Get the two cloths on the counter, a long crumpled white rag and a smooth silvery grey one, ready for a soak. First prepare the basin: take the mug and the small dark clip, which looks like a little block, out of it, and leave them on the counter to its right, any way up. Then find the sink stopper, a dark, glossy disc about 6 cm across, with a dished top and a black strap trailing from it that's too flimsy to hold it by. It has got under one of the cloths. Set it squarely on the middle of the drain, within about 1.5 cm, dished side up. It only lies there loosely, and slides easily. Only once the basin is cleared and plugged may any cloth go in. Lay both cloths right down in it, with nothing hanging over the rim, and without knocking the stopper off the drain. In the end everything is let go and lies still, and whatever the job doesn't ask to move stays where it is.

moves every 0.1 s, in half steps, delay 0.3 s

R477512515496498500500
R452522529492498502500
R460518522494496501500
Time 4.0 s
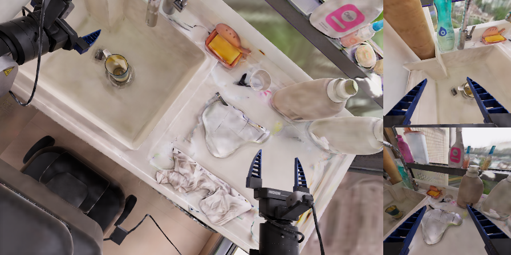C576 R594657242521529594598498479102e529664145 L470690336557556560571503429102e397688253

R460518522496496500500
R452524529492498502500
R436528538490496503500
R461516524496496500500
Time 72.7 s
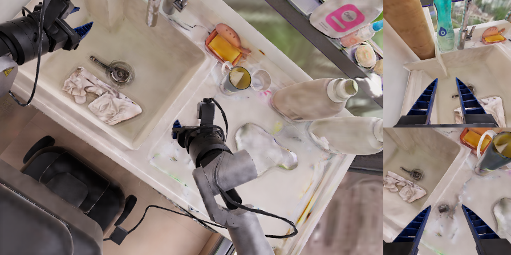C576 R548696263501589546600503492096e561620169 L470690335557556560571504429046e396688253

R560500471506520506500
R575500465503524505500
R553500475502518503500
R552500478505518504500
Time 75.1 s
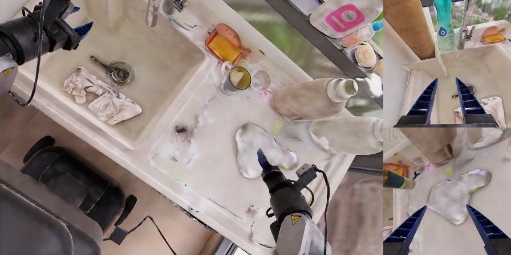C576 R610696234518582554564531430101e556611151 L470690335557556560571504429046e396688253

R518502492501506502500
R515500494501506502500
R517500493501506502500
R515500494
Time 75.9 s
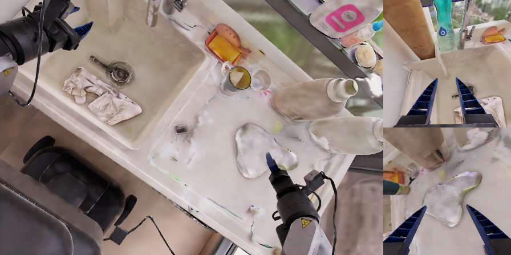C576 R615697231520582554559533427101e557615152 L470690335557556560571504429046e396688253

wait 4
R504526507503502501500
R507554512
R506566510
R507558512
R508546509
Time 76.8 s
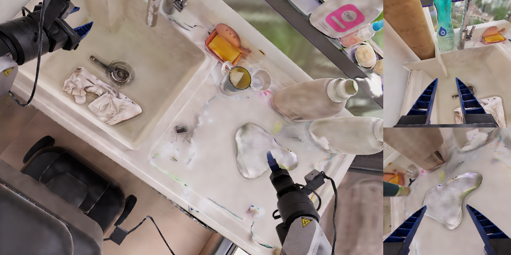C576 R616702232520581554559534427101e557618153 L470690335557556560571504429046e396688253

R505540509
R505522504499500498460
R501508502499500498460
R501504497498500501460
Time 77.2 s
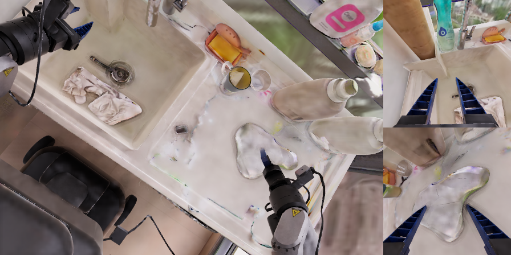C576 R618712235520581555559535427095e558626157 L470690335557556560571504429046e396688253

R499502498500500500460
R499500498500500500460
R499500498500500500460
R501500497500500500460
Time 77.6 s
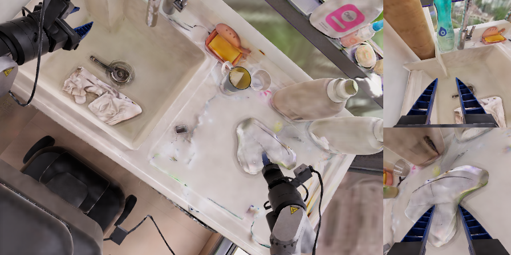C576 R618712235521581554559534427044e558628157 L470690335557556560571504429046e396688253

R499500498500500500460
R497478495
R496454493
R494426490
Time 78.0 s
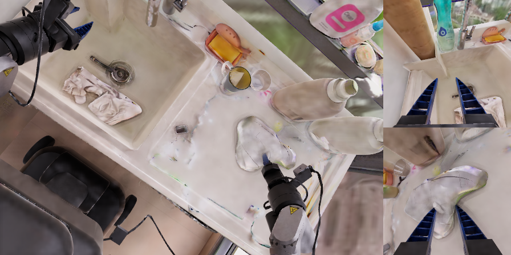C576 R618713234521581554559534427044e558626156 L470690335557556560571504429046e396688253

R489414488
R491424489
R493442492
R495472496
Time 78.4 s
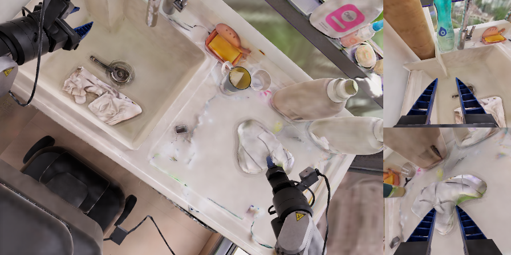C576 R616698232521581555559534427044e557618153 L470690335557556560571504429046e396688253

R499490498
hold
hold
hold
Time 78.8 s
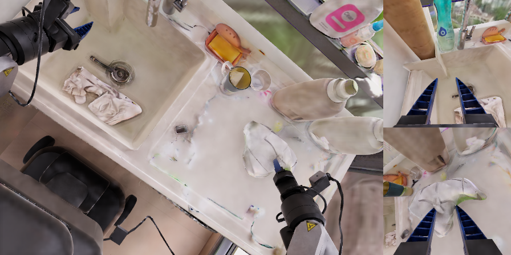C576 R616693231521581554559534427044e556612151 L470690335557556560571504429046e396688253

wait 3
R484492504497490499490
R470484508496480497490
R458474512495470498490
R452470513494464497490
R451464518495464496490
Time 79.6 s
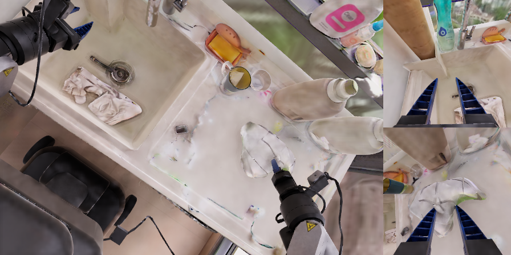C576 R612691232517582555564533431044e556611151 L470690335557556560571504429046e396688253

R450464517494464497490
R450466517494462497490
R452466517495462496490
R451466518495464496490
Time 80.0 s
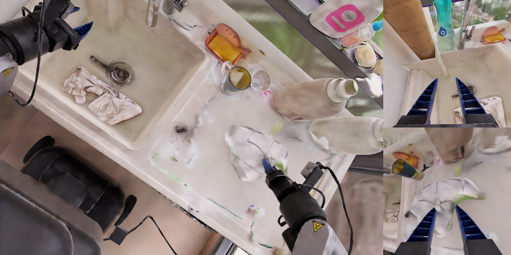C576 R600685234503585552583527451044e556608152 L470690335557556560571504429046e396688253

R448468518494464497490
R443468525494462494490
R439470530496462493490
R435476536496464493490
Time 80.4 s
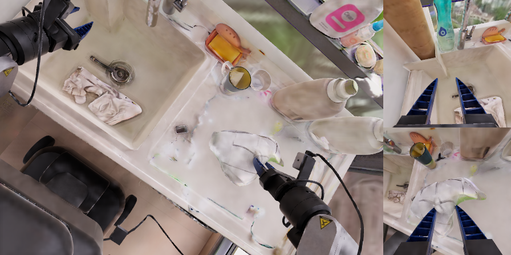C576 R591679236493588547592524470044e557608153 L470690335557556560571504429046e396688253

R437484540496468493490
R449488535497476495490
R450494537498478492490
R446498542497478490490
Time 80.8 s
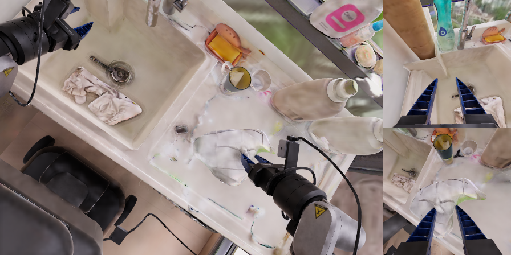C576 R579675242486590541598518493044e558609157 L470690335557556560571504429046e396688253

R434498546498476492490
R459498530500484496490
R462498530499484494490
R454502537497482490490e507498537
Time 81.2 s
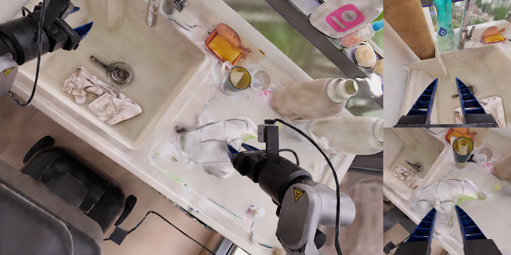C576 R569674249486592537599512507044e560611162 L470690335557556560571504429046e396688253

R436500550500478491490e507498549
R461498533499486494490
R459498532499484494490
R451502539497480490490
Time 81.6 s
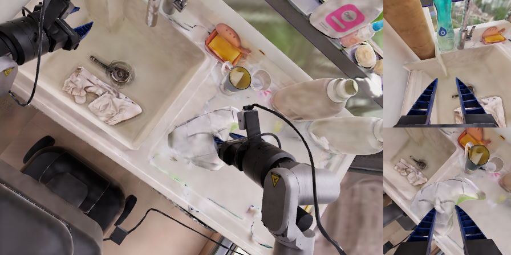C576 R560675256487593534598507519044e561613169 L470690335557556560571504429046e396688253

R435500548499476489490e502494561
R459498532499486494490e500480537
R462498530499486494490
R453500540497482490490
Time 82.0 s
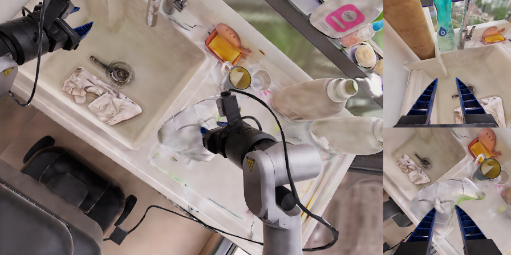C576 R549675263488594530595502532044e562613179 L470690335557556560571504429046e396688253

R438500549499478489490
R459498532499484494490e492480543
R459502530499484494490e490474544
R458502540499482489490
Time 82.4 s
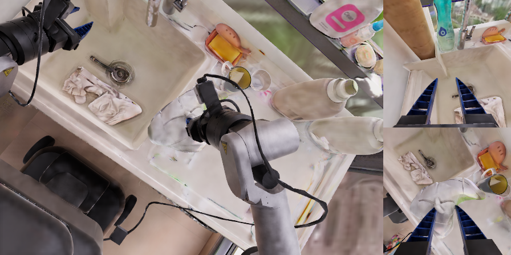C576 R540675271489596528590497543044e561612189 L470690335557556560571504429046e396688253

R440502549499478489490
R463500532499486494490
R467514532498488492490e481478545
R466528542498484488490e474476556
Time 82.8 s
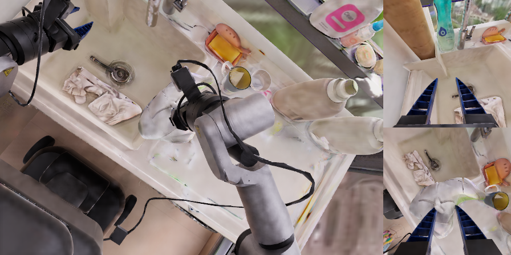C576 R532676277492596525584493553044e558609199 L470690335557556560571504429046e396688253

R454532549499478487490
R475518533500486491490
R482530529501490493490
R486548537501488490490e477502540
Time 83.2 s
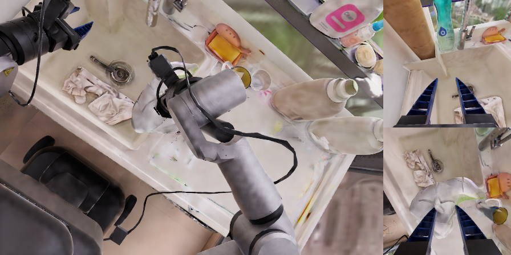C576 R524681285496597523576488563044e554608210 L470690335557556560571504429046e396688253

R479562539499484489490e470506549
R493538524500492491490
R495538524501492493490
R499546528502492492490
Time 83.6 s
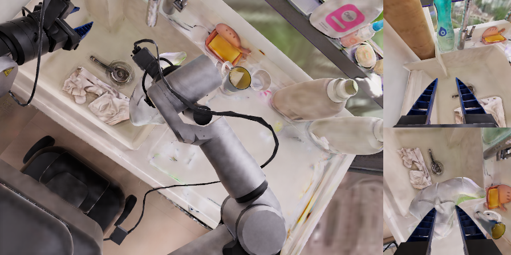C576 R521689291499597523570484569044e550610217 L470690335557556560571504429046e396688253

R495554524501492493490
R496544518501494493490
R496530514500496496490
R497524511501496497490
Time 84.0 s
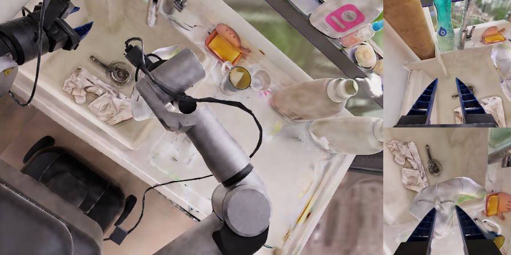C576 R520698296504597525565479573044e546613223 L470690335557556560571504429046e396688253

R500522512
R500520509501496497490e490502510
R500516509e490500510
R500512509500498496490
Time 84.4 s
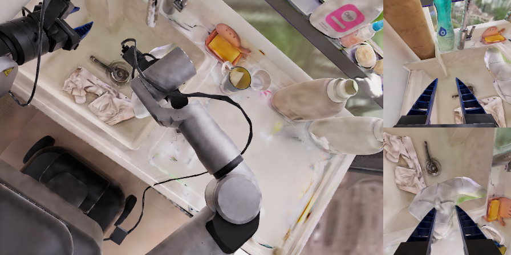C576 R520702298505597525563478574044e544616225 L470690335557556560571504429046e396688253

R499512510
R499512510501496497490
R500512509
R500510504
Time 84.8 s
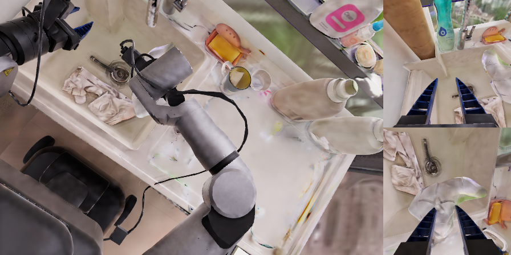C576 R519706300506597525561477576044e542617227 L470690335557556560571504429046e396688253

R501504502
hold
hold
R510526513503500496490
